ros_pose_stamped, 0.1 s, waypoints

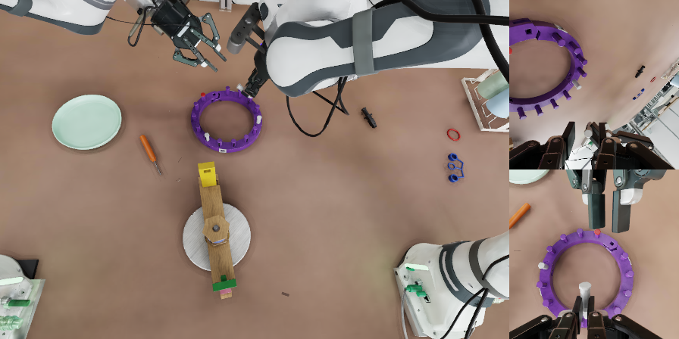R 442 -48 166, 14 33 -93, 90 -43 -1, 10. L 508 28 191, -34 -75 -57, 48 -66 58, 31. Camera -3 7 706, 38 -11 -92, -4 -99 10
right_pose: {position: {x: 0.4425, y: -0.0483, z: 0.1662}, orientation: {x: -0.831, y: -0.526, z: -0.152, w: 0.104}}
right_gripper: {position: 0.0099}
left_pose: {position: {x: 0.5077, y: 0.0279, z: 0.1910}, orientation: {x: 0.872, y: 0.159, z: -0.266, w: 0.379}}
left_gripper: {position: 0.0306}

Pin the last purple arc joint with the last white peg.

right_pose: {position: {x: 0.4448, y: -0.0403, z: 0.1622}, orientation: {x: -0.822, y: -0.535, z: -0.161, w: 0.112}}
right_gripper: {position: 0.0002}
left_pose: {position: {x: 0.4997, y: 0.0282, z: 0.1830}, orientation: {x: 0.872, y: 0.160, z: -0.265, w: 0.379}}
left_gripper: {position: 0.0305}
